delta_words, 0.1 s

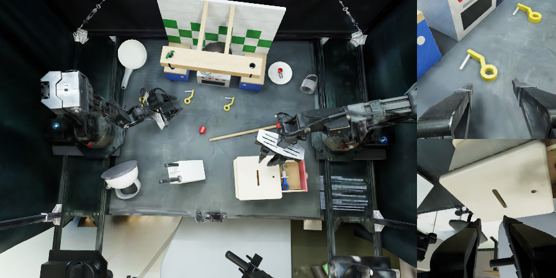R 176 845 76, -29 89 -36, 91 13 -40, 24. L -135 994 320, 80 43 42, 47 -1 -89, 43. Camera 1029, -1 98 18, 100 1 0

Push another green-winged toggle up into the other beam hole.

R right 40 down 24 near 30 tipaway 14 ccw 8 tipright 2 close 1 L left 4 down 5 near 1 tipleft 1 open 1
